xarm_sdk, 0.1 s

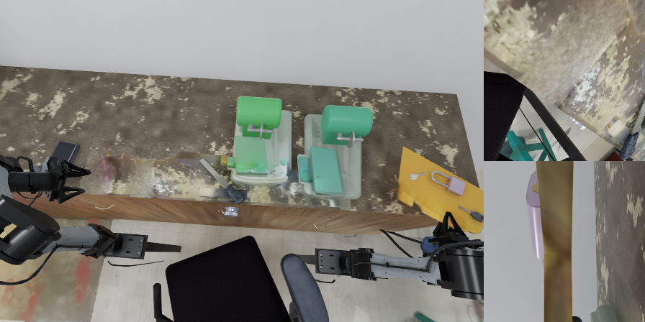R 164 -695 111, 98 -18 -5, -5 5 -100, 4. L 183 485 151, 26 -58 -77, 73 -41 55, 70. Camera 5 -41 950, 34 2 -94, 7 -100 0
right.set_servo_cartesian([164.1, -694.7, 111.1, -93.0, 2.1, -100.6])
right.set_gripper_position(36)
left.set_servo_cartesian([183.2, 484.8, 150.7, 144.3, 18.1, 48.0])
left.set_gripper_position(610)

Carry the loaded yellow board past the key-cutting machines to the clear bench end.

right.set_servo_cartesian([161.3, -694.0, 77.2, -92.7, 1.6, -98.0])
right.set_gripper_position(0)
left.set_servo_cartesian([183.2, 484.7, 150.7, 144.3, 18.2, 48.0])
left.set_gripper_position(609)
